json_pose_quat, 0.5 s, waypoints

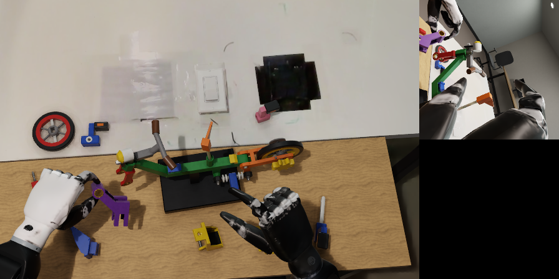R 333 -39 295, 62 78 -6, 34 -20 92, 58, tips 16 78 172, 15 147 190, 6 91 124, -8 97 116, -31 110 118. L 426 198 150, 32 -57 -75, 82 -24 53, 22, tips -12 97 163, -12 144 169, -3 110 116, 11 112 111, 35 114 109. Camera 139 15 1118, 35 -4 -94, -12 -99 0
{"right": {"position": [0.333, -0.039, 0.295], "rotation": [0.093, 0.368, 0.626, 0.681], "gripper": 0.058, "thumb": [0.016, 0.078, 0.172], "index": [0.015, 0.147, 0.190], "middle": [0.006, 0.091, 0.124], "ring": [-0.008, 0.097, 0.116], "little": [-0.031, 0.110, 0.118]}, "left": {"position": [0.426, 0.198, 0.150], "rotation": [0.350, 0.786, 0.509, -0.023], "gripper": 0.022, "thumb": [-0.012, 0.097, 0.163], "index": [-0.012, 0.144, 0.169], "middle": [-0.003, 0.110, 0.116], "ring": [0.011, 0.112, 0.111], "little": [0.035, 0.114, 0.109]}}

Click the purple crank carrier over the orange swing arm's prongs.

{"right": {"position": [0.333, -0.038, 0.293], "rotation": [0.091, 0.368, 0.629, 0.678], "gripper": 0.064}, "left": {"position": [0.385, 0.170, 0.240], "rotation": [0.478, 0.787, 0.345, 0.180], "gripper": 0.000}}
